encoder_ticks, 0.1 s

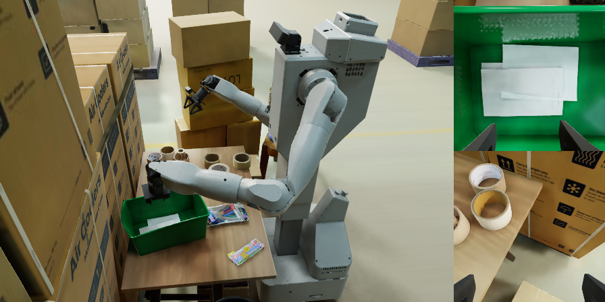R joints 1 -17 -33 105 28 -41 76, 526 -485 221, 70 31 -65, 41 -91 0, 79. L joints 43 43 -43 -80 -13 34 79, 671 255 195, 9 -32 -94, -97 -24 -1, 48. Camera 502 1334 1161, -9 -82 -56, -99 11 0
2059,1857,1671,3244,2362,1578,2914,79,2535,2541,1558,1143,1905,2440,2948,48

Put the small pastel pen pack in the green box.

2059,1857,1671,3244,2362,1578,2914,80,2511,2581,1562,1102,1920,2389,2962,82
